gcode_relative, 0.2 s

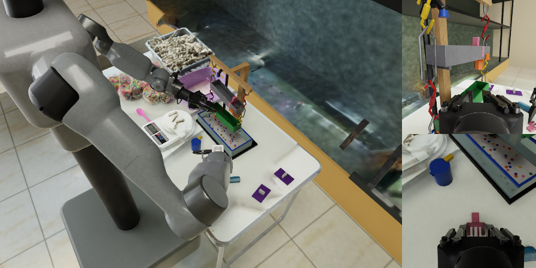R 398 -188 8, 27 42 -87, 85 -53 0, 36. L 515 -17 169, 48 -86 -18, -88 -48 0, 21. Camera -15 -706 1059, 35 53 -77, 83 -55 0

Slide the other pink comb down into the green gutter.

T1 G91 G1 X-0.3 Y0.7 Z0.3 A0.2 B0.1 C0.2 S0.0
T2 G91 G1 X0.0 Y0.0 Z0.0 A0.0 B0.0 C0.0 S20.1
